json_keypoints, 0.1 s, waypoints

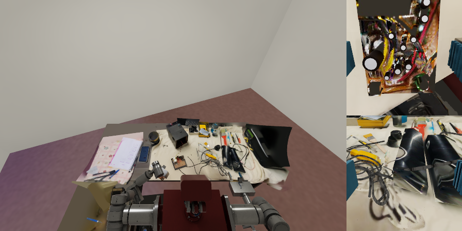R 292 -383 139, 94 2 -34, 2 -100 -1, 74. L 336 192 29, 12 -8 -99, -57 -82 0, 74. Camera -92 69 1242, 68 2 -74, 0 -100 -2
{"right": {"points": [179.0, -384.5, 179.7, 291.2, -335.5, 139.6, 292.7, -429.5, 139.0]}, "left": {"points": [321.5, 201.7, 147.5, 308.9, 153.6, 28.6, 362.4, 230.9, 28.8]}}

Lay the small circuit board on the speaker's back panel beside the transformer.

{"right": {"points": [180.2, -383.0, 181.5, 292.5, -334.1, 141.6, 293.9, -428.0, 141.0]}, "left": {"points": [318.2, 197.5, 142.4, 306.2, 149.4, 23.5, 359.4, 226.8, 23.8]}}
